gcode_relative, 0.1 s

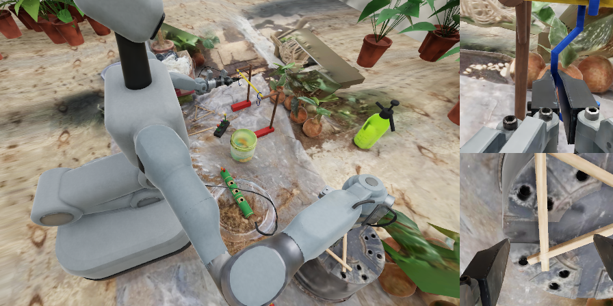R 469 -524 392, 7 -16 -98, 91 42 0, 65. L 573 616 305, 99 10 -12, 11 -99 9, 5. Camera 61 -565 1149, 21 56 -80, 94 -35 0

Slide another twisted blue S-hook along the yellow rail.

T1 G91 G1 X0.0 Y0.0 Z0.0 A0.0 B0.0 C0.0 S64.4
T2 G91 G1 X0.5 Y0.3 Z-0.1 A0.0 B0.0 C0.0 S30.1
